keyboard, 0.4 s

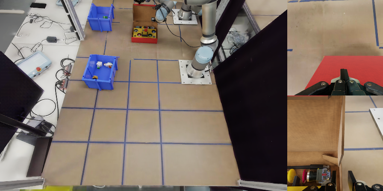R 160 876 1227, 3 70 72, 100 -1 -4, 21. L -10 770 1298, 2 94 34, 100 0 -4, 1. Camera 1020, 3 89 46, 100 -3 0

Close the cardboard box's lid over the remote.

R> d24 r3 s1 k2 x10 L> x1
